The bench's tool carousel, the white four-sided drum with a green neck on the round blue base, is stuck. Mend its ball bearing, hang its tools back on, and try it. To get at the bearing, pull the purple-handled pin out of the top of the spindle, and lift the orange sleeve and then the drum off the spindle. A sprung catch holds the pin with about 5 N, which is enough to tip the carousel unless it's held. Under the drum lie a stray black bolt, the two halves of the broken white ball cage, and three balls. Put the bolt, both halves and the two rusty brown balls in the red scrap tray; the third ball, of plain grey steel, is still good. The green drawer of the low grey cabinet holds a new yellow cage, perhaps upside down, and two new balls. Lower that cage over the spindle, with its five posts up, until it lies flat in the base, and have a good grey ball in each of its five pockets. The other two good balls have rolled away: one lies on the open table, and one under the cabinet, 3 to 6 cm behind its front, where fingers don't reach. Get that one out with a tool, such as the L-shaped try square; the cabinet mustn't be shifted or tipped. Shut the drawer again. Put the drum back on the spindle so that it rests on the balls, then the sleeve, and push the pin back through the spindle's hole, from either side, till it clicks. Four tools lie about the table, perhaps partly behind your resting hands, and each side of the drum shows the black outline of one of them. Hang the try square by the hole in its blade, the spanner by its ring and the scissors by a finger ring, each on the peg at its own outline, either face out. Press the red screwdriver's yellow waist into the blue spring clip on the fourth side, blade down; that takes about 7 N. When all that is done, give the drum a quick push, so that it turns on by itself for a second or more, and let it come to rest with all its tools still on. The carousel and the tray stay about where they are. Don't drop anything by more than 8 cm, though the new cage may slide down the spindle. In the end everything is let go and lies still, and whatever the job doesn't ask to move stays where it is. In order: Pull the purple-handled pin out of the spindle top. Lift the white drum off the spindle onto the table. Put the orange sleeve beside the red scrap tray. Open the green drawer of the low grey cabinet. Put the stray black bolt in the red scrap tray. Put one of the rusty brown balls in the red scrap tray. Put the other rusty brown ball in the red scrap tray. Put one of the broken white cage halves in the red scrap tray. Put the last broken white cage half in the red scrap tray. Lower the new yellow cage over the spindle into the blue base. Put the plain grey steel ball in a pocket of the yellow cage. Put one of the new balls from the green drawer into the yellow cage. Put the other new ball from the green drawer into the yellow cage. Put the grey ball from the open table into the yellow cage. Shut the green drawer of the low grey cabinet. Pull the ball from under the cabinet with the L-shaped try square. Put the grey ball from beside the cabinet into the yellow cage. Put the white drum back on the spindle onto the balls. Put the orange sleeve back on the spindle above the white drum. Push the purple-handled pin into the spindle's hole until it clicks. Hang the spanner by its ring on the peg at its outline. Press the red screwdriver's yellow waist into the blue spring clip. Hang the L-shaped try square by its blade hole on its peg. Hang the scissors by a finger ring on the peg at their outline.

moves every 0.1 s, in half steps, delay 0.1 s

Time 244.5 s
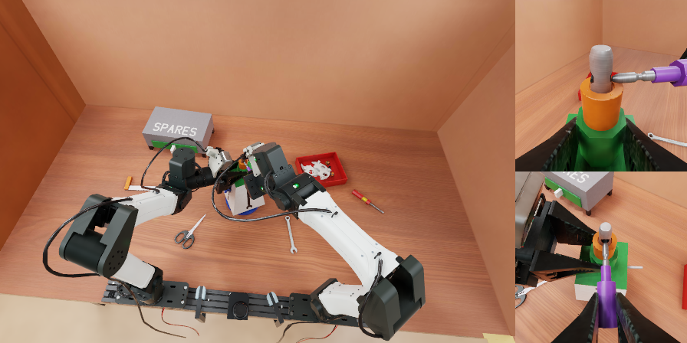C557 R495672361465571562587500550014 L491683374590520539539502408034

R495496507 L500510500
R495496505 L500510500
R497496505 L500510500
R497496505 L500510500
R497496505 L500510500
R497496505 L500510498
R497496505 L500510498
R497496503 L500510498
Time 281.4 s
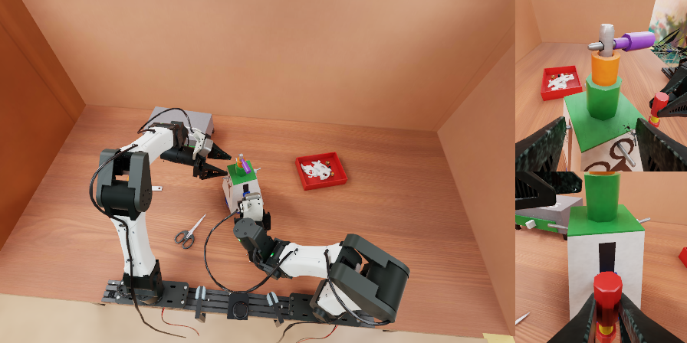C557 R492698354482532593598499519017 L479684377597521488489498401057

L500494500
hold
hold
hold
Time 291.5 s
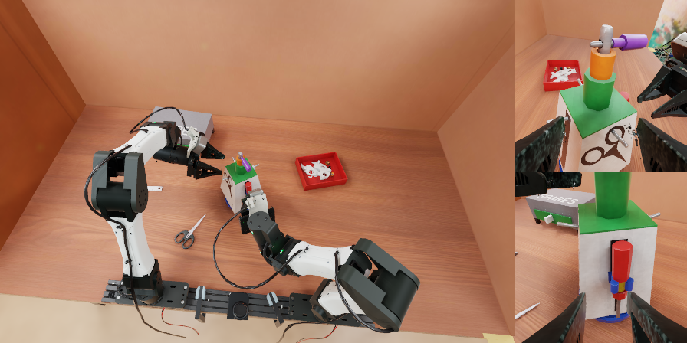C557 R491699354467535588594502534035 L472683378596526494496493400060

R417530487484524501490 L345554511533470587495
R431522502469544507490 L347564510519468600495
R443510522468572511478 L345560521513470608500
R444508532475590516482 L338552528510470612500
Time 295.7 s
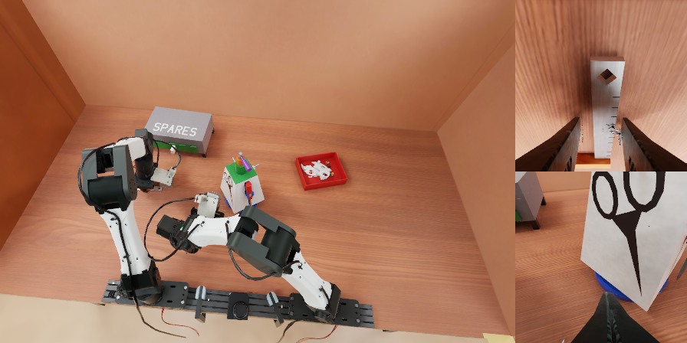C557 R469716359528543586595499469000 L397734384476597499499498400018

R544484503505492493500 L500500500500500500491
R539472508507494494500 L500500500500500500492
R540474514509496494500 L500500498500500500492
R541478520509498494500
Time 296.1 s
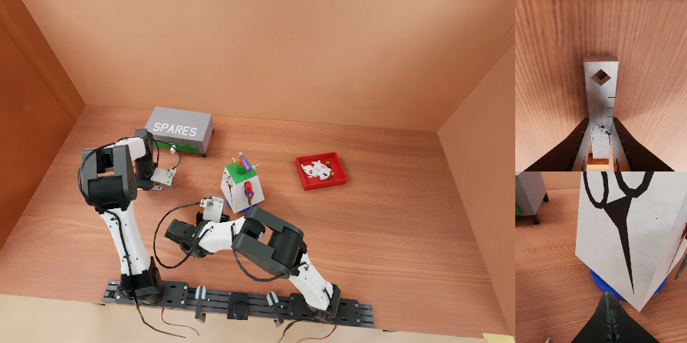C557 R472717359524542588597499474000 L397734384476597499499498400017

R544478523510500492500
R542476524510502492500
R542476524510504492500
R536476517509502494500
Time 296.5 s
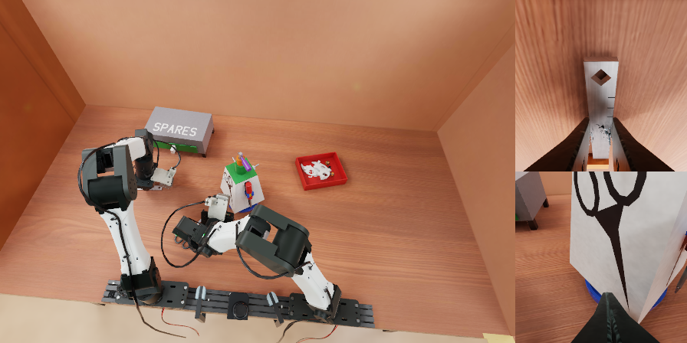C557 R475717362523539589597499476000 L397734384476597499499498400017

R531478512505498497500
R529478504503494497500
R531478500500492498500
R532482497495486497500
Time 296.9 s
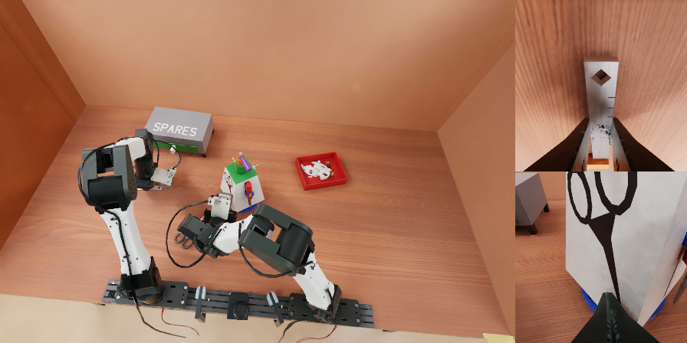C557 R477716363521536591598498478000 L397734384476597499499498400017

R532484495492480500500
R533488493489474498500
R535492491487470499500
R537494492485464495500
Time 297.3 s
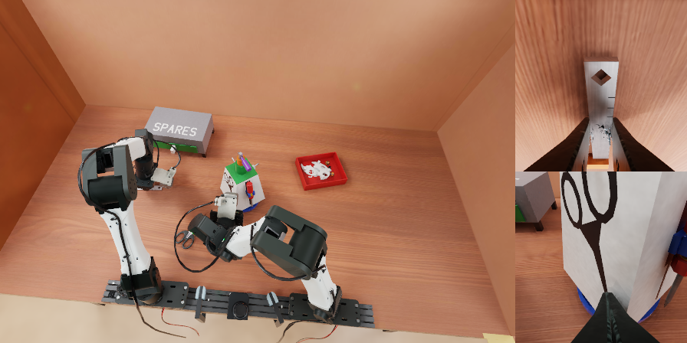C557 R480715362511539592599500489000 L397734384476597499499498400017

R539496492483460496500
R541496493483454496500
R539498492483448496500
R538500494485442495500
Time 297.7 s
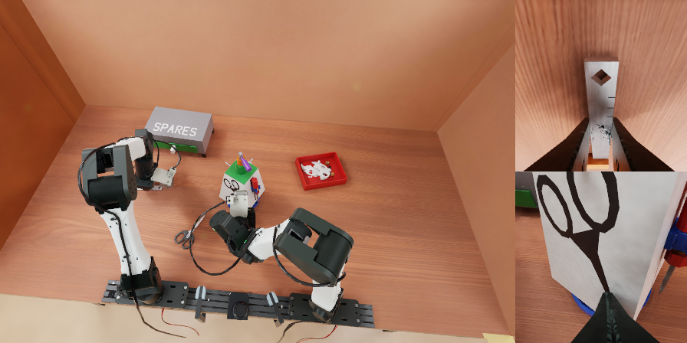C557 R487715361491547588599499510000 L397734384476597499499498400017

R531500493487438495500
R525500493489436496500
R517500492493434497500
R510498492496436501500
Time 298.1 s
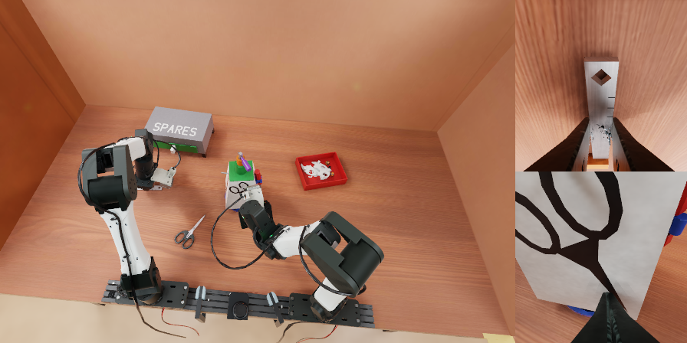C557 R494715363475553581595498531000 L397734384476597499499498400017

R506498489498438500500
R497492497501442504500 L499462513506500501490
R491486504503444505500 L496424528513500501490
R491484504506450507500 L509406514517496494490
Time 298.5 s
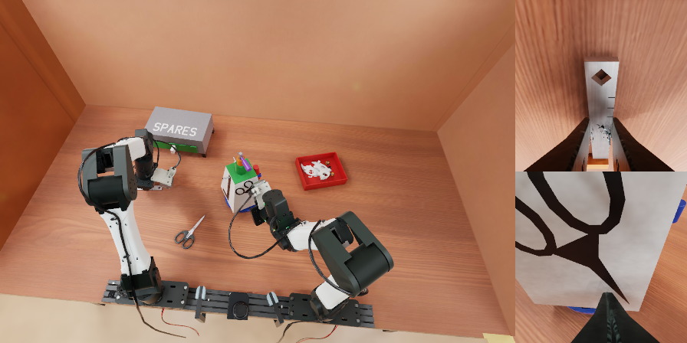C557 R498716366455556570584499555000 L397734383477597496499496400017

R489484506506454507500 L520390508524492489490
R492486502506460507500 L561384497542482468490
R493486504506464507500 L596396482553474452490
R492486502506468507500 L617414471557468433490
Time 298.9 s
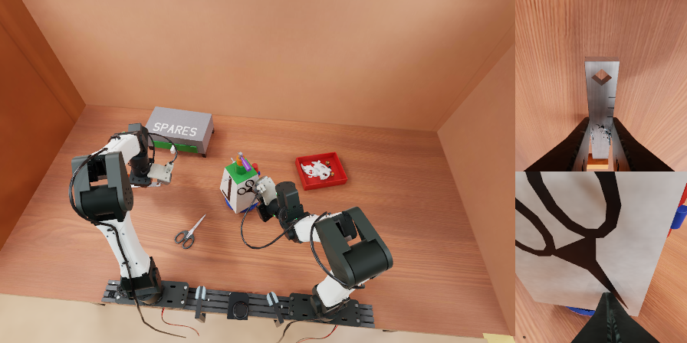C557 R499716368444555563574499567000 L401721380483598505505506400017

R494486501506472507500 L623424472557464420490
R504480483504480507500 L628434469548468408490
R517474466503486505500 L632436466540474399490
R527462462503492505500 L640436466532484393490
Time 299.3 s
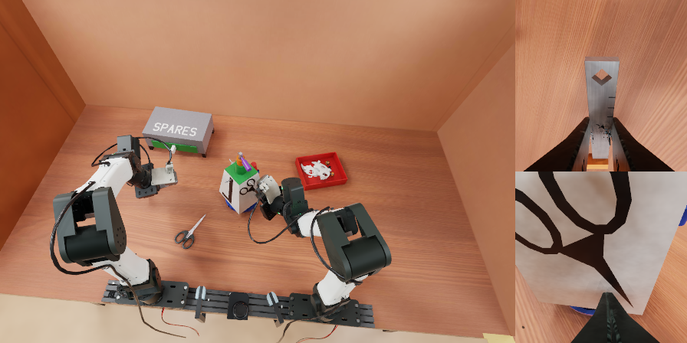C557 R500716368438554556567500574000 L417713373513594532529527408017

R533456462506494507500 L645432463527492388490
R530464469506496507500 L660428462517504386490
R524474470503496505500 L671424457508512386490
R513486475501494504500 L664430473500518406490
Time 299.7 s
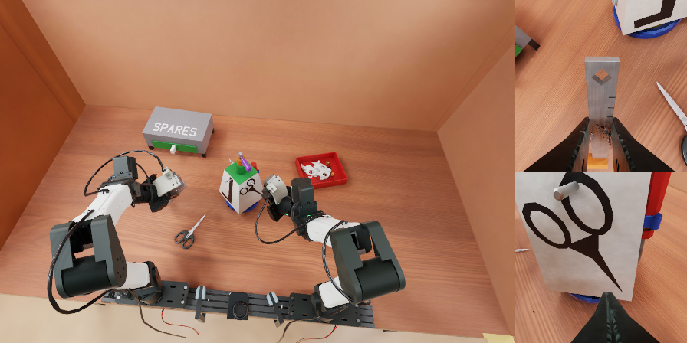C557 R504710365437553557567499574000 L437709367552572546548520415017

R508490478501496504500 L655440479492520422490
R504496481 L618452495489514447490
R504494483 L586468500485508466490
R504498483 L551480499486504481490
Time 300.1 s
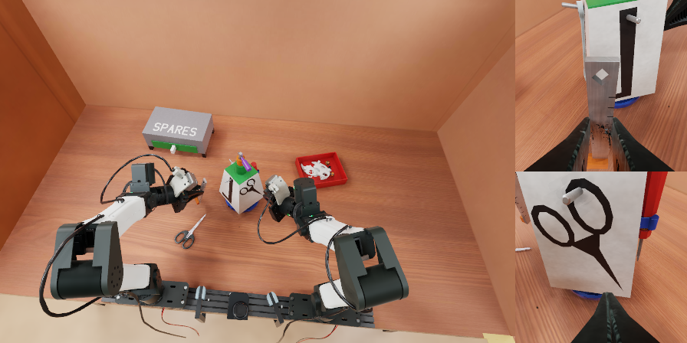C557 R505709364437552557566499575000 L457703366575549543546507412017

R504498483 L528484498491502488490
R501498487 L516484499496502491490
R501496494 L516484499501504494490
L516484499503506495490
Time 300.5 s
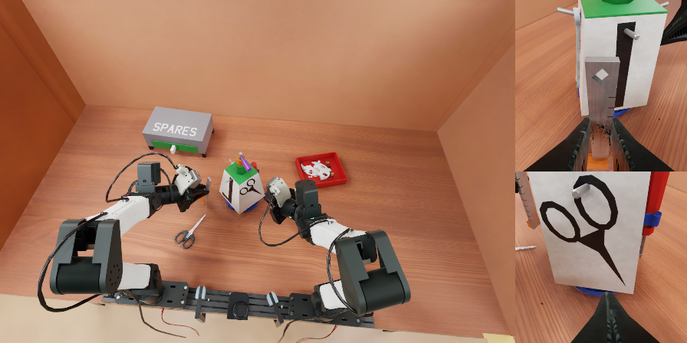C557 R506709362436552556566500575000 L460703366577548542548499412017

L514482499503506495490
L511484502503506497490
L509484502503506497490
L507484503503504497490
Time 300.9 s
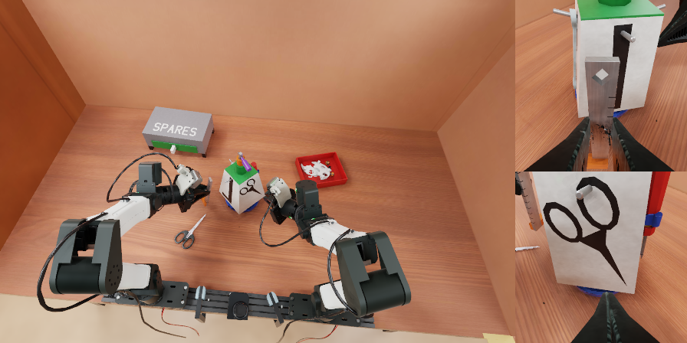C557 R506709362435551556565500576000 L462703366578547541547498412017

L505486505
L503486505
L501490506
L499494504
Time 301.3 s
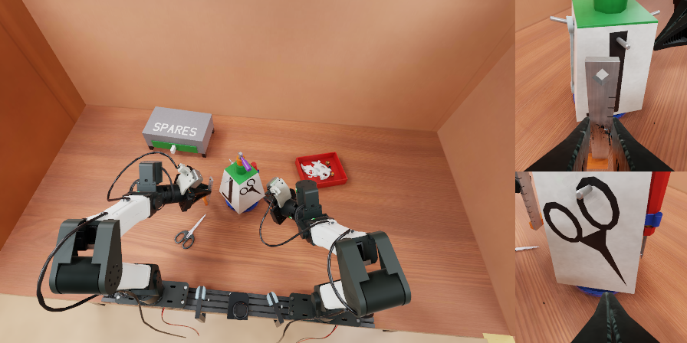C557 R506709362435551556565500576000 L462702366579546540545499411017

hold
hold
hold
L509492496506488499490
L520484490510474498490
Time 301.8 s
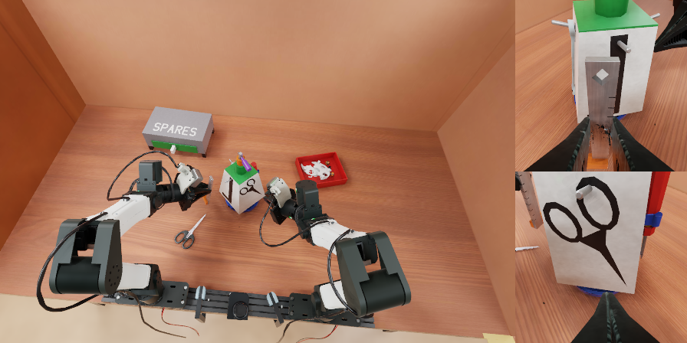C557 R506709362435551556565500576000 L463701367579545541545500411017

L524498477501462496490
L517524474487452495490
L511546485477456499490
L507554496476464501490
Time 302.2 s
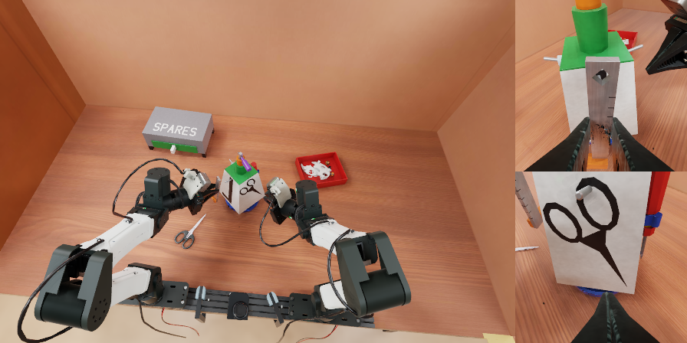C557 R506709362435551556565500576000 L470696363577538552553507416017

L503550512482472504490
L500546518487478505490
L492542512489482506490
L487532507493486506490
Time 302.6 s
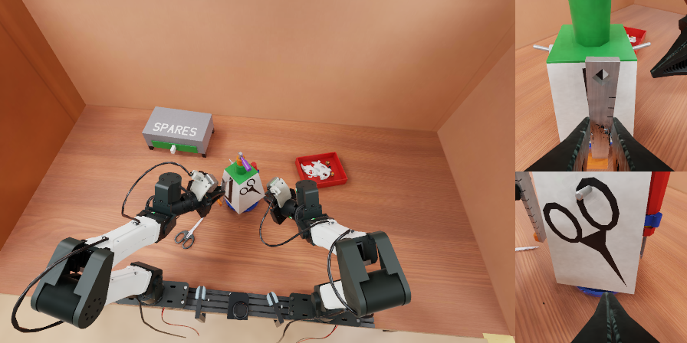C557 R506709362435551556565500576000 L474699364572541555560501420017

L487522505495488503490
L488522503495490503490
L488524503497492505490
L488522501497492505490
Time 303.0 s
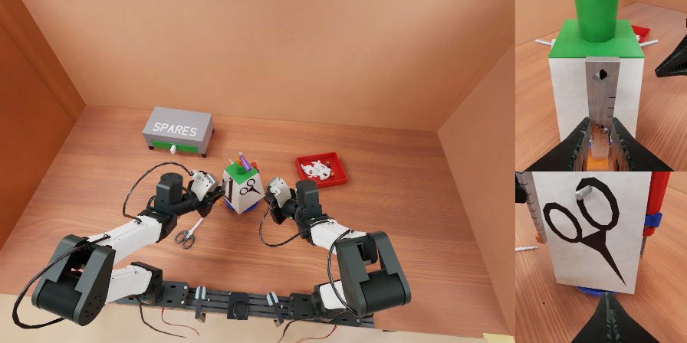C557 R506709362435551556565500576000 L473700365571542557562500422017

L489522498497494505490
L493516497497496503490
L496510499
L500504498
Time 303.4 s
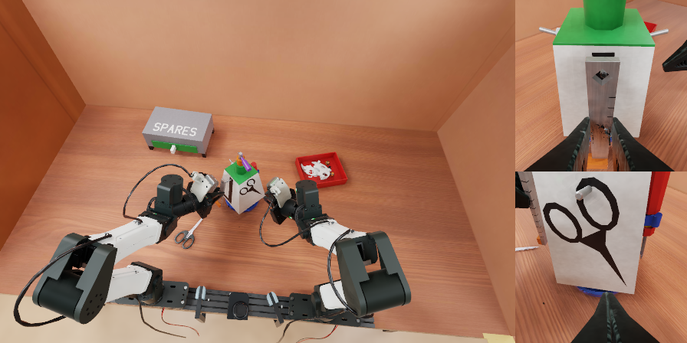C557 R506709362435551556565500576000 L472702365569544558564501424017

hold
hold
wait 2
L505500503
L510502508
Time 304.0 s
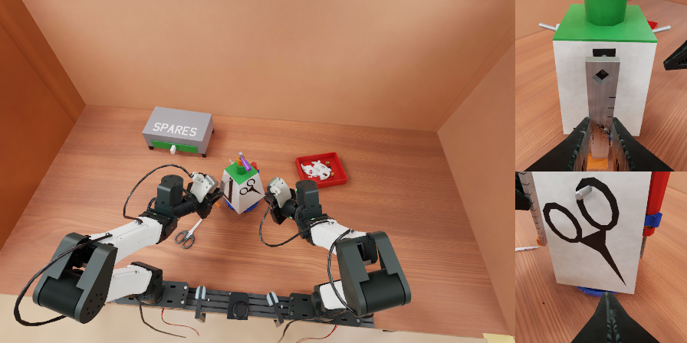C557 R506709362435551556565500576000 L472703365568544558565501424017

L509504506
L505500505
L501494506
L501494506
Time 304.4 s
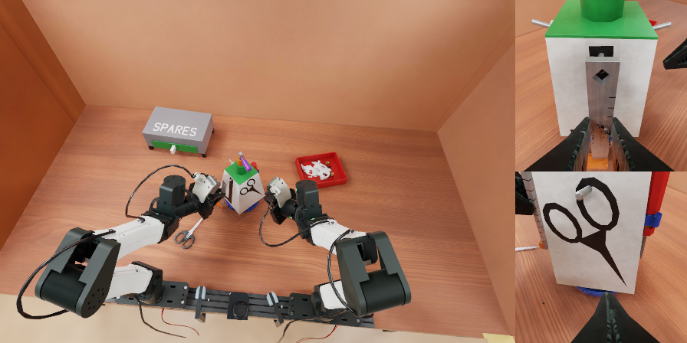C557 R506709362435551556565500576000 L473704365569544558564500423017

L501494506
L501494506
L501494506
L501492506
L501492506
L501492506
L501492506
L501492506
L501494504
hold
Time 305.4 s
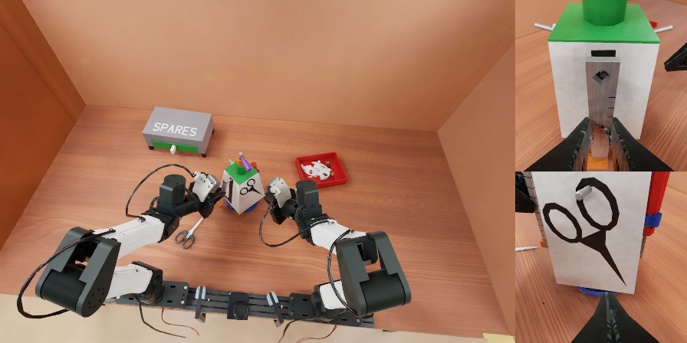C557 R506709362435551556565500576000 L473703365569544558564500424017

hold
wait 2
L505504505
L512506510
L515508511
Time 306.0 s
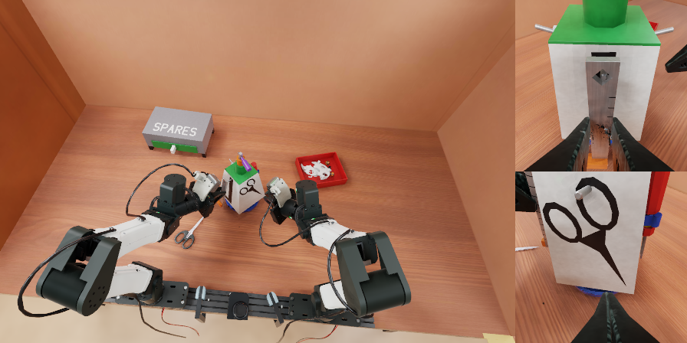C557 R506709362435551556565500576000 L474703366569544558564500423017

L514508509
L508506507
L505504503
hold
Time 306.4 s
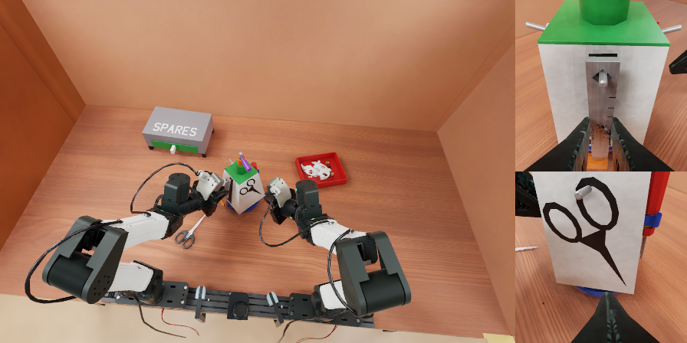C557 R506709362435551556565500576000 L475705367569544558564500423017

hold
hold
L502498500500500500528
L500498500500500500528
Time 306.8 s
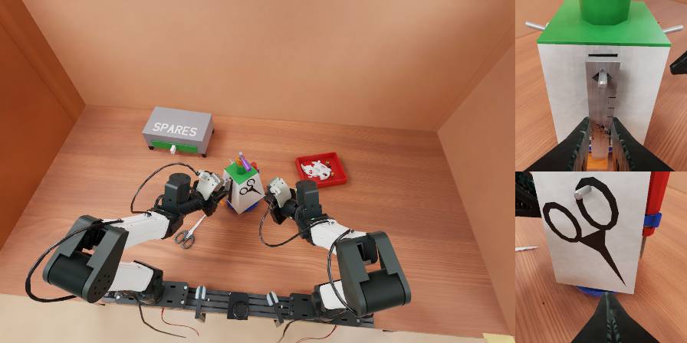C557 R506709362435551556565500576000 L476705368569544558564500424022

L500500500500500500517
hold
hold
hold
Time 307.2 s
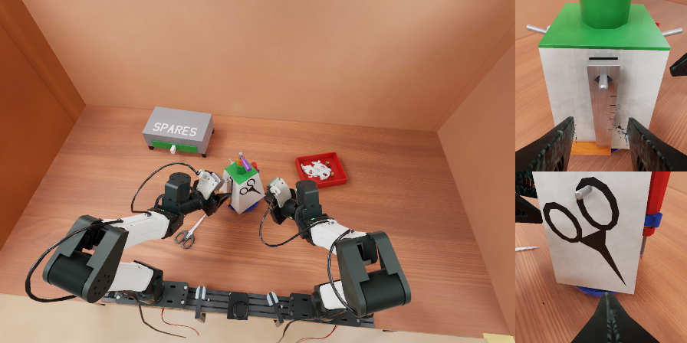C557 R506709362435551556566500576000 L476704368569544558564501423043

L480504476
L462506455496502501500
R480506474499492488514 L442496439
R458512448499484476508 L431486437498502500500
R424504430505466454513 L438430478508500498500
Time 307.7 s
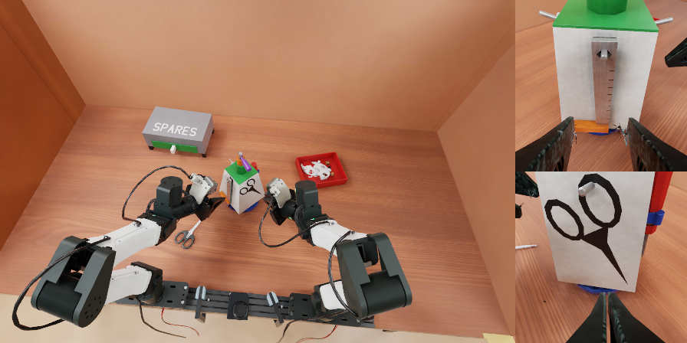C557 R504709360436554554564500577007 L469703362567546558566498425043

R404494435511454436507 L449384519512498499500
R399492458519444426516 L456358564510492500500
R402496480525438425511 L460350588507486503500
R412518490521434424515 L463362594501482504500
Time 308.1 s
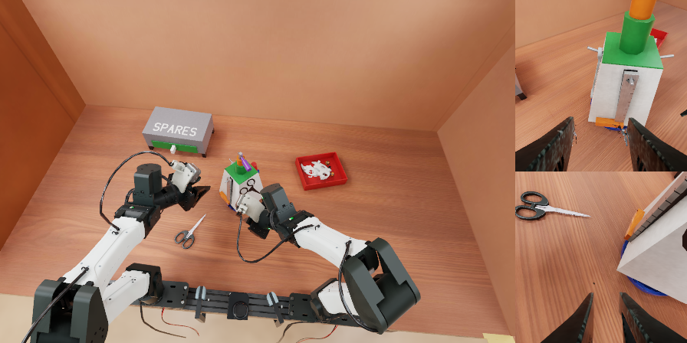C557 R489711345444576534537486592024 L460686367562547563572498430043

R415524494521430424510 L463368596499478504500
R412514509522424430511 L461372594501476504500
R407510516521418434507 L458376591501476504500
R409514524519416437500 L466412571498482502500
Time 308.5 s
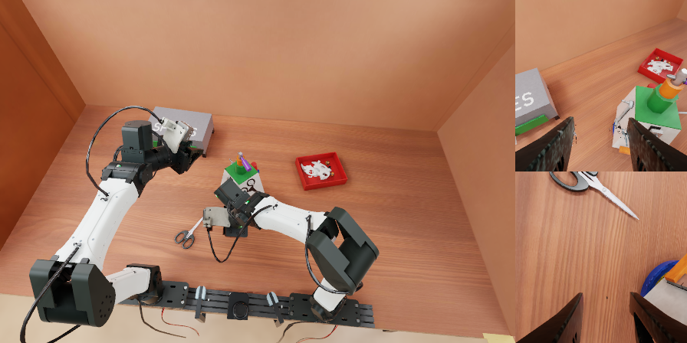C557 R475715341470593519491477597041 L455663382555549568578499437043

R409516524518412439500 L472438553500486502500
R407518524516410441500 L479474527498492500500
R405520524514408442500 L483492514498494500500
R409526524512416448500 L485502505
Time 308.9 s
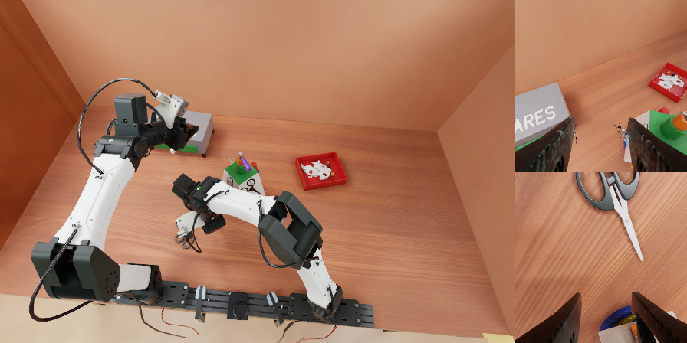C557 R461717344495599514444485582042 L453652390551548571581500441043

R413530523509424455500 L486504503
R444540516506448470500 L488502503
R468550511504466483500 L488502503
R492536502502482489500 L490500502
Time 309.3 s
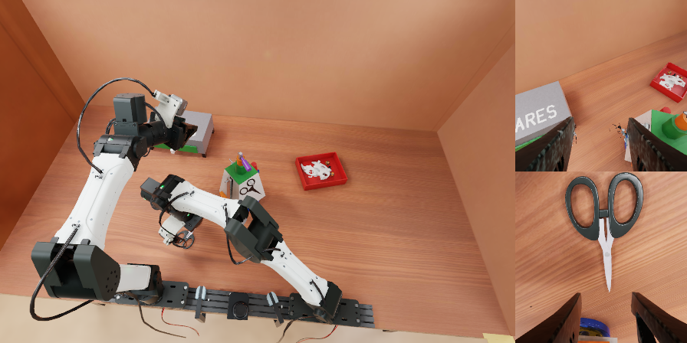C557 R449722347510598518419498559042 L452652391551549571581500442043

R494522499503488493500 L494500501
R493516497501492496500
R495516495501494496500
R495516495499494496500
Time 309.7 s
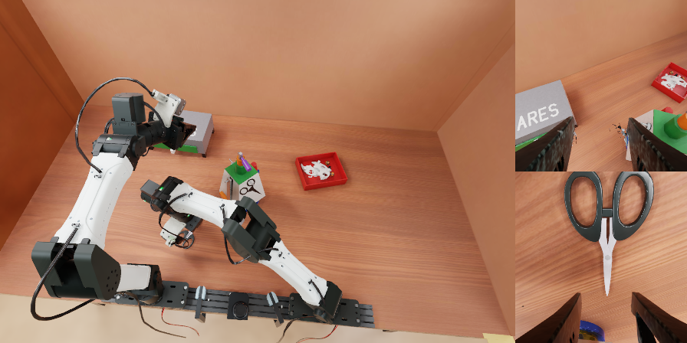C557 R449724347512597519417499555042 L451652391550549571582500443043

R494516493499494496500
R496516493499496496500
R495512495
R496506499
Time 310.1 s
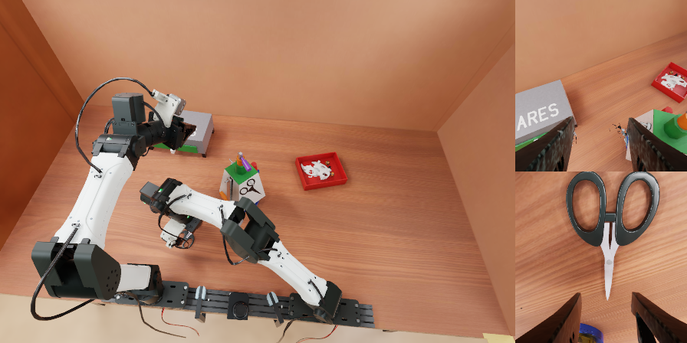C557 R449725347513597519416501554042 L451652391550549571582500443043

hold
R498496502
hold
hold
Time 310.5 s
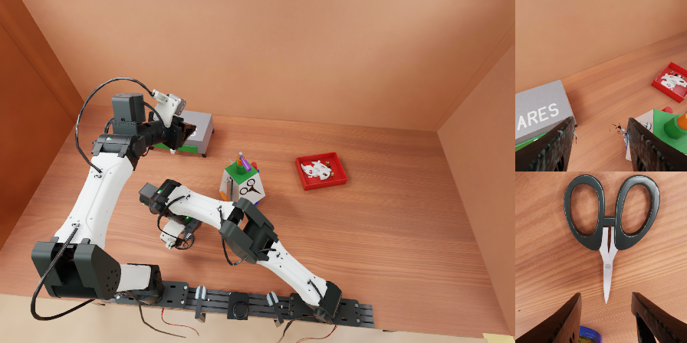C557 R449726347513597519415501553042 L451652391550549571582500443043

hold
R497512497
R492528493500498500500
R494540491
R501550487
R512550487496500493500
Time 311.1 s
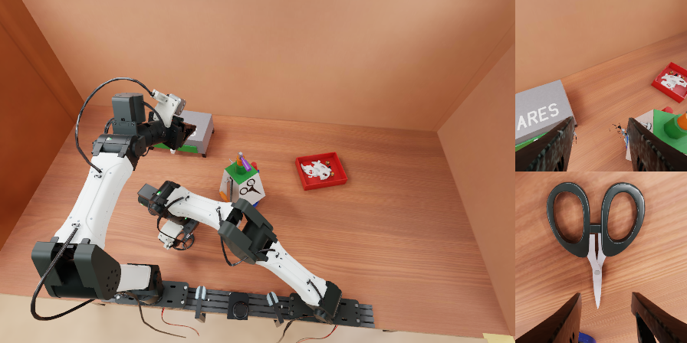C557 R446728347510597521415497553042 L451652391550549571582500443043

R516544488496500493500
R514532491496500493500
R514524491497500495500
R514518491497500495500
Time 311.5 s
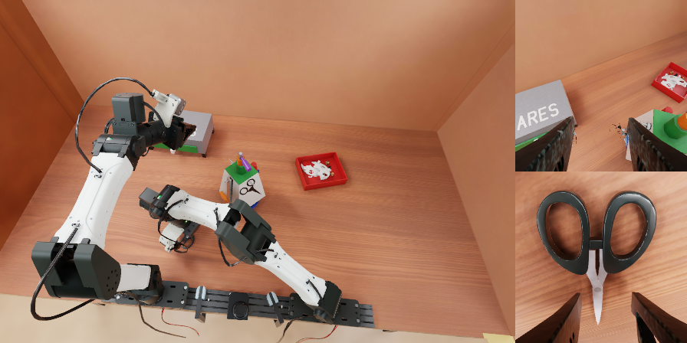C557 R446732347511597520415498552042 L451652391550549571582500443043

R512518491497500495500
R512516491497500495500
R512516491497500495500
R512514491497500495500
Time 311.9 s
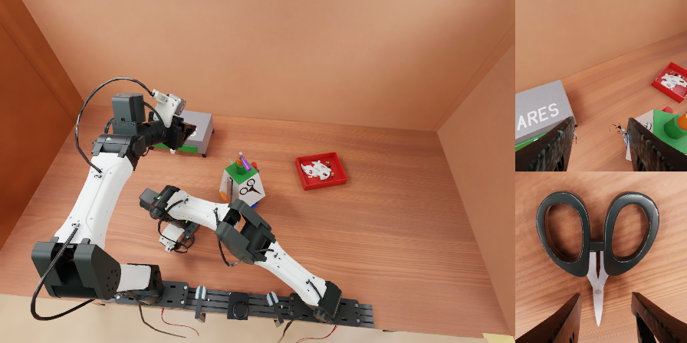C557 R446732346511597520415499552042 L451652391550549571582500443043

R507510494
R503504497
R502504498
R502504498
R503504497
R502502498
R502502498
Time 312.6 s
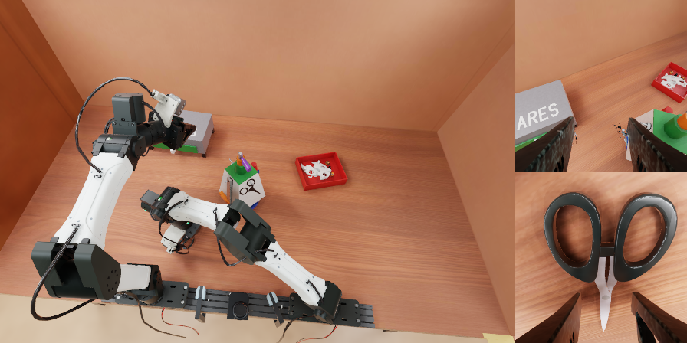C557 R447734346513597520415501552042 L451652391550549571582500443043

hold
hold
R502502500500500500460
R502502500500500500460
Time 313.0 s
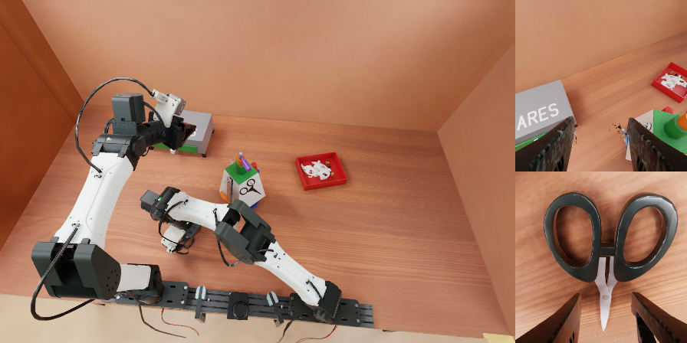C557 R447734346513597520415501552031 L451652391550549571582500443043

R504502499500500498481
R503502497498500498492
R502502498498500500492
R502502498498500500492
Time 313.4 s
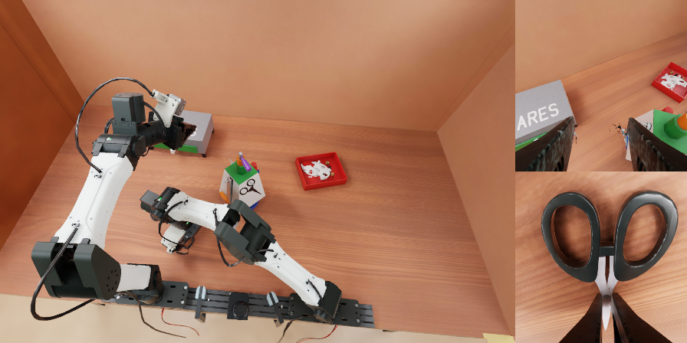C557 R447734346513597521415500552009 L451652391550549571582500443043

R493460504501500506492
R483418508504500511492
R501412504504500507492
R509410506504502509492
R533412501504502511492
R552412495505500515492
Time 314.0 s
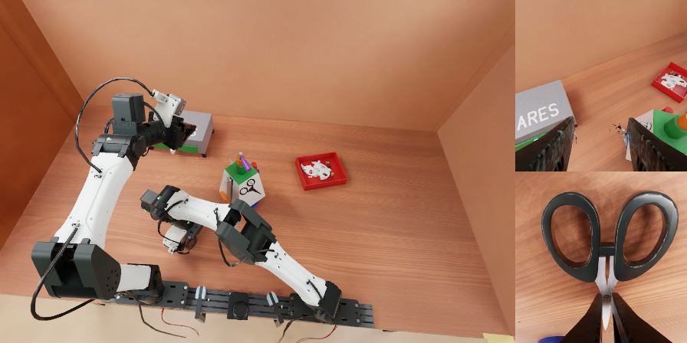C557 R451730344517597518415506552009 L451652391550549571582500443043

R579414487508500517492
R605416482507500515492
R603422484507516525492
R588430489510530539492
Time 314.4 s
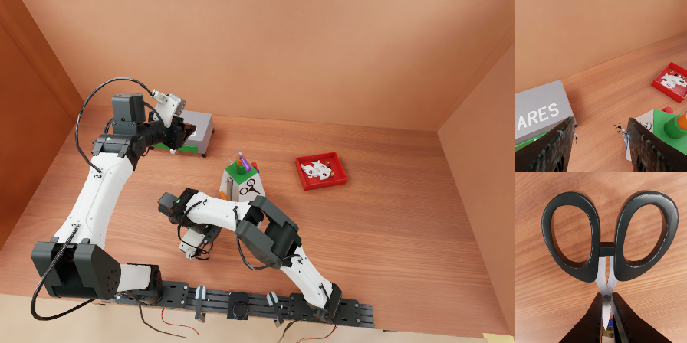C557 R467724339516597519415504552009 L451652391550549571582500443043

R573438497514550556492
R567444498515566568492
R562446501514576575492
R556448504510578578492
